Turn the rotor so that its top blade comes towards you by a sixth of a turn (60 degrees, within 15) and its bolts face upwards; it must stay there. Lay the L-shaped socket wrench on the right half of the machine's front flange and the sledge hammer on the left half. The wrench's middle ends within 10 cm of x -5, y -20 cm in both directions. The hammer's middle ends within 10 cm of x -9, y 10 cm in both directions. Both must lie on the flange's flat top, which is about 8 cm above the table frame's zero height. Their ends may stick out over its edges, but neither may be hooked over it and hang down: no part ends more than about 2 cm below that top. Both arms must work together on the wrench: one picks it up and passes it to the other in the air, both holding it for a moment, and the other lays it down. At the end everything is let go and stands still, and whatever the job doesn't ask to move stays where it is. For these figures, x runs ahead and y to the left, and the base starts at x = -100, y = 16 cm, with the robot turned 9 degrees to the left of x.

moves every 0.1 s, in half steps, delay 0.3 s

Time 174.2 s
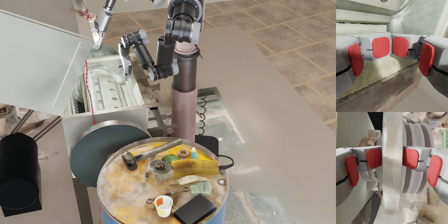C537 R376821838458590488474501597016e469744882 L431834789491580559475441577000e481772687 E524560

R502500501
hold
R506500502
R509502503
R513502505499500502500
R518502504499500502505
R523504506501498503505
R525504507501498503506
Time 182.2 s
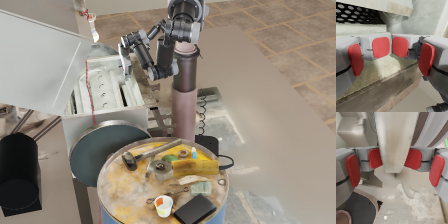C537 R416869848434573482474501597014e538776890 L431834789491580559475441577000e481772687 E524560

R502504501
R502504501499500502500
R500506500
R502506501
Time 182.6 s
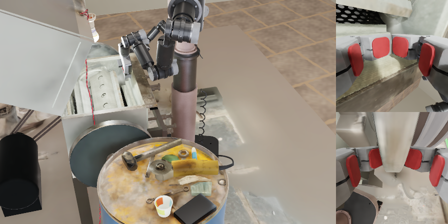C537 R416870848434573482474501597014e537776889 L431834789491580559475441577000e481772687 E524560

R502506501
R500506500
R500506500
hold
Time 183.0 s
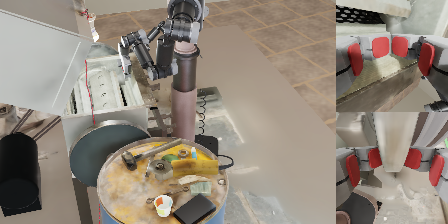C537 R416871848434572481474501597015e538777888 L431834789491580559476441577000e481772687 E524560

hold
R500504500
hold
hold
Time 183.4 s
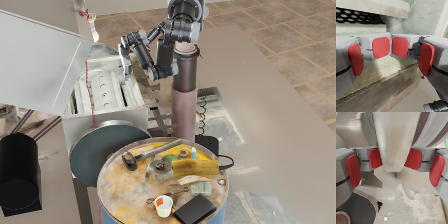C537 R416872848434573481474501597015e538777887 L431834789491580559476441577000e481772687 E524560

hold
hold
hold
R504498501500500500512
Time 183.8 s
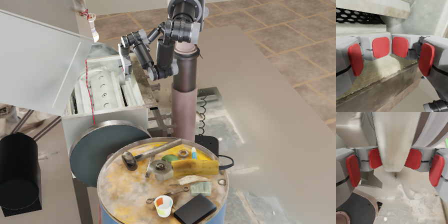C537 R416872848434573481474501597015e538777887 L431834789491580559476441577000e481772687 E524560

R506496502500500500512
R506494500500502500514
R506490500502500501517
R506492500500500500518
R504494501497502501519
R504498501498502499516
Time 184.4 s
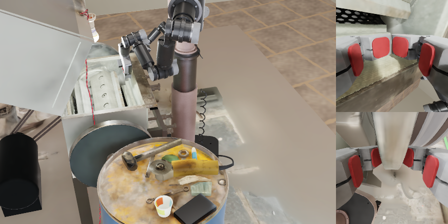C537 R417872849434573482474500597034e539777887 L431834789491580559475441577000e481772687 E524560

R501500503500500500511
hold
hold
hold
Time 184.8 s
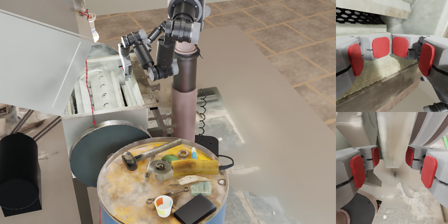C537 R419871849434573482474500597060e540776888 L431834789491580559475441577000e481772687 E524560

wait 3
R502490501501502498500
R504478501
R501450498499498496500
R501430498501498492500
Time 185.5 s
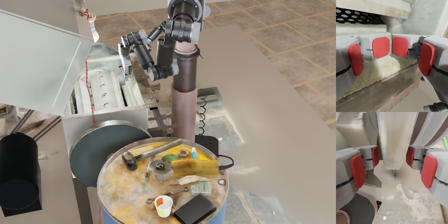C537 R418870849434573482474500597062e540776889 L431834789491580559475441577000e481772687 E524560

R491420495503498492500
R485420493503500492500
R475420492502500494500
R470424490500500494500
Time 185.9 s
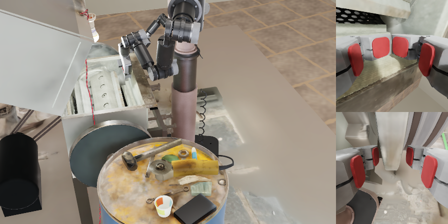C537 R419859850438576484475500597062e536775895 L431834789491580559475441577000e481772687 E524560

R461426489500500494500
R456428487502498494500
R452434486502498494500
R444434483502500494500
